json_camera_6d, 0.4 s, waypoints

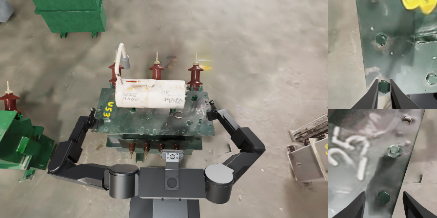R 353 51 1405, -18 11 98, 95 -25 20, 50. L -490 120 1304, -2 28 96, 99 11 -1, 15. Camera 1251, 2 -47 -88
{"right": {"position": [0.353, 0.051, 1.405], "rotation": [-0.271, -0.960, 0.063, 0.946, -0.254, 0.200], "gripper": 0.050}, "left": {"position": [-0.490, 0.120, 1.304], "rotation": [0.109, -0.954, 0.281, 0.994, 0.110, -0.013], "gripper": 0.015}}

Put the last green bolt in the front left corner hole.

{"right": {"position": [0.354, 0.051, 1.405], "rotation": [-0.270, -0.961, 0.063, 0.947, -0.253, 0.199], "gripper": 0.050}, "left": {"position": [-0.490, 0.123, 1.300], "rotation": [0.111, -0.981, 0.161, 0.994, 0.110, -0.013], "gripper": 0.000}}
